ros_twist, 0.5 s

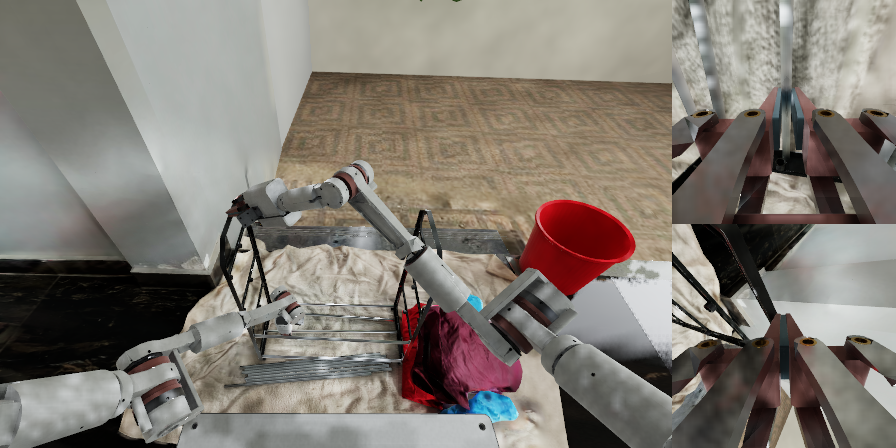R 635 232 561, 45 72 -54, 29 45 84, 0. L 620 164 29, 18 5 -98, -98 2 -18, 8. Base. Camera 113 1 1045, 71 0 -71, 0 -100 0

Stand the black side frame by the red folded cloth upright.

right_twist: {linear: {x: 0.000, y: 0.000, z: 0.000}, angular: {x: 0.00, y: 0.00, z: 0.00}}
right_gripper: {position: 0.000}
left_twist: {linear: {x: 0.000, y: 0.002, z: 0.003}, angular: {x: 0.01, y: 0.01, z: 0.01}}
left_gripper: {position: 0.004}
cmd_vel: {linear: {x: 0.000, y: 0.000}, angular: {z: 0.000}}
